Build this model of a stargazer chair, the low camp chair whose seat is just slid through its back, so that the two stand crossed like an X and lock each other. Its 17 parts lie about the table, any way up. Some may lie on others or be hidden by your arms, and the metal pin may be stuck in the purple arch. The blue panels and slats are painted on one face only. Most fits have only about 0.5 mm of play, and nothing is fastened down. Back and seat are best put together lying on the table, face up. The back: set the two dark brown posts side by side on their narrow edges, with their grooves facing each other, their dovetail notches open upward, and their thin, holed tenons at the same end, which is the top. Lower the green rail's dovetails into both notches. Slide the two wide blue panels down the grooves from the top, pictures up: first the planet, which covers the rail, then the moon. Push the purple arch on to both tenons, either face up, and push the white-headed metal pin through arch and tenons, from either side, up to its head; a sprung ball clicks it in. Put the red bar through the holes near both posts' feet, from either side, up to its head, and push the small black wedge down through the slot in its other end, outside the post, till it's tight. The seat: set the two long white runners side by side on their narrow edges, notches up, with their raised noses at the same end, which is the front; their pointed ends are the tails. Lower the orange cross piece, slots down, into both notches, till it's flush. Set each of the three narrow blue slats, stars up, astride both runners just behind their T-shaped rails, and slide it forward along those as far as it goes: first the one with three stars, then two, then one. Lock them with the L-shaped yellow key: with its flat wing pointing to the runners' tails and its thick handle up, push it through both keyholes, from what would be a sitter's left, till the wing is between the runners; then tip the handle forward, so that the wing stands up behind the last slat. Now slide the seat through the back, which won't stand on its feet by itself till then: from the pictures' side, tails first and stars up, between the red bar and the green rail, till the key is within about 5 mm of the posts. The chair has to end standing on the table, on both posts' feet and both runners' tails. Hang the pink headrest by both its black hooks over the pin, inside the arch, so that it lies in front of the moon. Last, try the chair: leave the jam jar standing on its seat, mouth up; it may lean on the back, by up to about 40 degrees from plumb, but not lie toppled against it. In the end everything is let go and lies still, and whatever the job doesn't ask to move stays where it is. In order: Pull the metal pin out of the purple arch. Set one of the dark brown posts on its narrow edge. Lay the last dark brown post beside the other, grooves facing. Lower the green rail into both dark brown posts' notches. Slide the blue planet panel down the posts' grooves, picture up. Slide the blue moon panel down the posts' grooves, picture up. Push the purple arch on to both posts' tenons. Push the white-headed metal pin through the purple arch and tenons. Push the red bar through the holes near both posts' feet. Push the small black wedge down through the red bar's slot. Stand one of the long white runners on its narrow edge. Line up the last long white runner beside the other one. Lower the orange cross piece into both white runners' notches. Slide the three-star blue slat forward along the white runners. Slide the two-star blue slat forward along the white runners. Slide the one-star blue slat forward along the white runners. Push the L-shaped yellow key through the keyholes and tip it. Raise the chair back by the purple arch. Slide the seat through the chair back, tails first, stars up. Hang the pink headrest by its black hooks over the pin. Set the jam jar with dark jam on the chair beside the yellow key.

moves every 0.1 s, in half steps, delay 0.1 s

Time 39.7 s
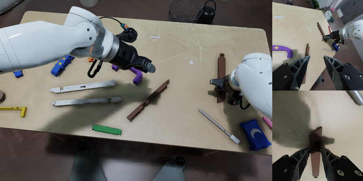C566 R586684335505597525402500518028e573580251 L512639329569572504561444444039e405570284

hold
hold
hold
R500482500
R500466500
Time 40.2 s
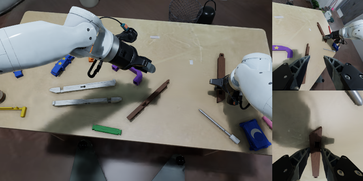C566 R586684335504597525402500518028e574578250 L512639329569572504561444444039e405570284

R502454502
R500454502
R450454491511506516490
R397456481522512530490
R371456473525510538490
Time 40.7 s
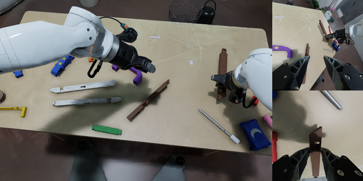C566 R577673333497594533403489523028e580572243 L512639329569572504561444444039e405570284

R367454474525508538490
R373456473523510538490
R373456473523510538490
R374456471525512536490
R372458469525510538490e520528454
